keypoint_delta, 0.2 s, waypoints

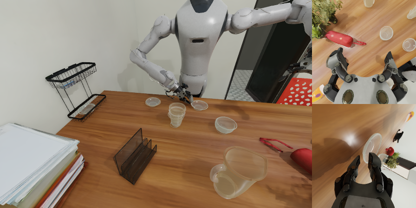R 235 529 747, 71 65 -28, 60 -76 -24, 24. L 578 263 458, -45 79 -42, -68 0 73, 113. Camera 565, -2 58 81, 100 4 0

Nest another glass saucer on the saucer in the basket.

R507505497503497499498503502 L500500500497500503503500497
